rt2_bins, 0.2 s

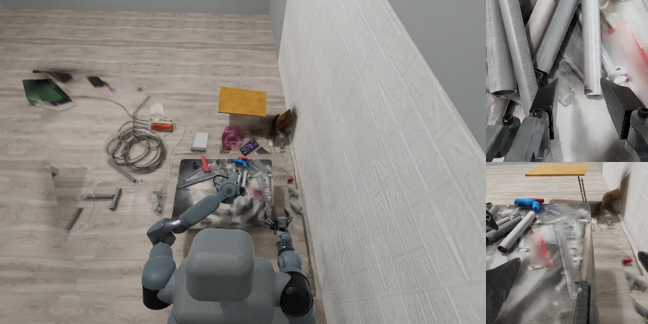R 409 -211 119, 94 14 -32, 15 -99 -1, 101. L 543 -16 62, 44 -12 -89, -12 -99 7, 38. Camera -81 -47 1403, 51 1 -86, 3 -100 1

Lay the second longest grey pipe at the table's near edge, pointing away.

0 128 128 128 128 128 128 0 144 111 123 130 137 129 161
